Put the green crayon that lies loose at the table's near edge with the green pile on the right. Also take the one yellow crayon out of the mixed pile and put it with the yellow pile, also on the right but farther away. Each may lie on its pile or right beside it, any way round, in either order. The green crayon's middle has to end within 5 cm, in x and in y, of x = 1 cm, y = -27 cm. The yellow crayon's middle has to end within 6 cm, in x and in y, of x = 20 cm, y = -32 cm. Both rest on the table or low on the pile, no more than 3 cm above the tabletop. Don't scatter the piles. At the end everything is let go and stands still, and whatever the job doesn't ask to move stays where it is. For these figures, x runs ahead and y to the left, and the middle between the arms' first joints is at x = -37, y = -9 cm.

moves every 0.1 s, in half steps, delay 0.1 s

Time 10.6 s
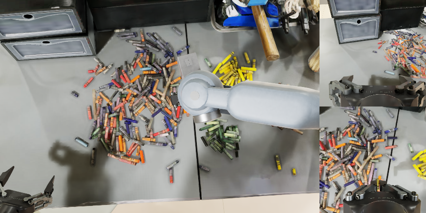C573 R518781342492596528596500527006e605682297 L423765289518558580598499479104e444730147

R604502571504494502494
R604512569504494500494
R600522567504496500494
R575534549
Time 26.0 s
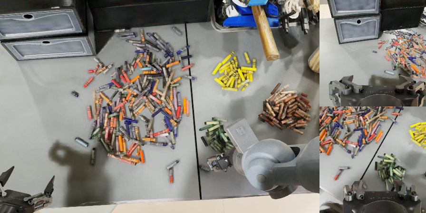C573 R538770301482595527584501554071e621642276 L423765289518558580598499479104e444730147

hold
hold
hold
hold
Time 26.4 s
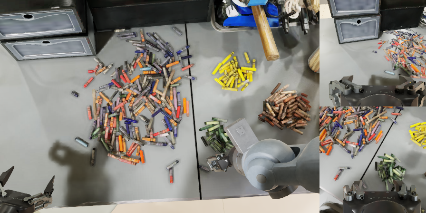C573 R538770301482595527584501554071e621642276 L423765289518558580598499479104e444730147

done
